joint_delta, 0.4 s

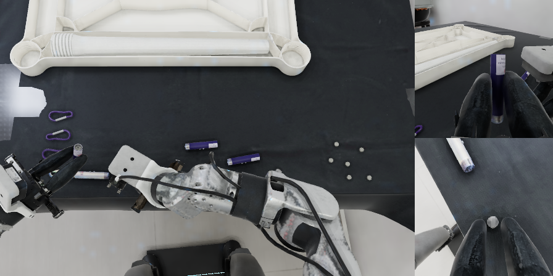R joints -71 -21 62 5 77 54 -28, 270 83 19, 32 46 -83, 83 -56 0, 13. L joints -16 60 -16 13 -61 -21 -52, 296 169 136, 58 -81 -5, -81 -58 2, 11. Camera 149 -8 719, 26 -5 -96, -11 -99 3

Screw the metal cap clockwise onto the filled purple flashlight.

R499500500501499500500487 L500500500500500500500489
